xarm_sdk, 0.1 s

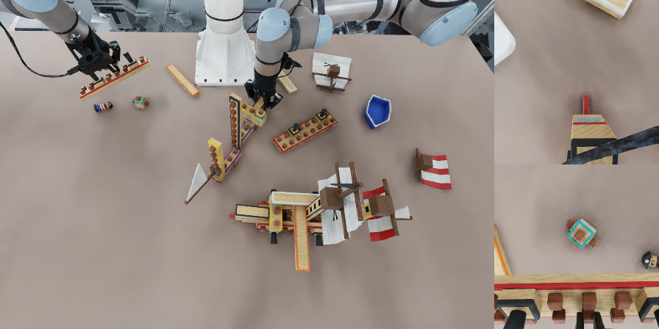R 160 -383 125, -30 6 -95, 43 -88 -19, 13. L 276 118 51, 2 0 -100, 59 81 1, 32. Camera 803 7 704, -42 7 -91, 6 100 5
right.set_servo_cartesian([159.8, -383.3, 124.6, -168.4, 14.0, 28.6])
right.set_gripper_position(130)
left.set_servo_cartesian([275.8, 118.3, 50.7, 179.5, 1.0, 144.1])
left.set_gripper_position(311)

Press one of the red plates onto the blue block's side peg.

right.set_servo_cartesian([205.7, -276.7, 117.3, -167.3, -2.7, 35.8])
right.set_gripper_position(4)
left.set_servo_cartesian([275.8, 118.6, 50.5, 179.4, 0.9, 144.1])
left.set_gripper_position(2)
